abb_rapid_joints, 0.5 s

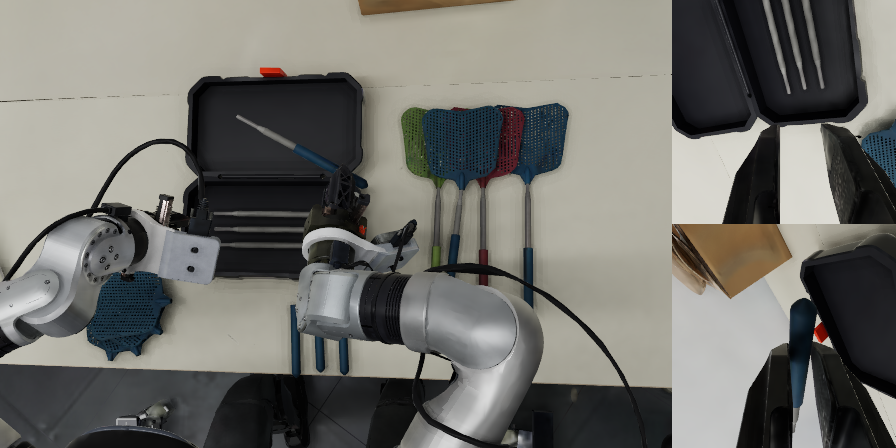R joints -106 -50 101 -24 -84 -40 67, 365 -77 155, 91 0 -42, -37 47 -80, 12. L joints -111 70 -90 -25 -27 46 -57, 302 110 160, 27 -14 -95, -91 28 -30, 23. Camera 145 -201 864, 22 17 -96, 2 -98 -17
T_ROB_R: MoveAbsJ [-105.6,-50.4,100.6,-24.3,-83.9,-39.9,66.5], vmax, fine, tool0;
T_ROB_R: g_MoveTo 11.8;
T_ROB_L: MoveAbsJ [-111.2,70.2,-89.8,-25.0,-27.5,46.1,-57.0], vmax, fine, tool0;
T_ROB_L: g_MoveTo 22.8;

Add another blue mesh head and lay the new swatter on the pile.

T_ROB_R: MoveAbsJ [-104.6,-50.6,100.5,-24.3,-85.3,-38.2,66.9], vmax, fine, tool0;
T_ROB_R: g_MoveTo 0.0;
T_ROB_L: MoveAbsJ [-110.8,68.2,-96.9,-33.3,-27.2,62.7,-57.8], vmax, fine, tool0;
T_ROB_L: g_MoveTo 24.0;
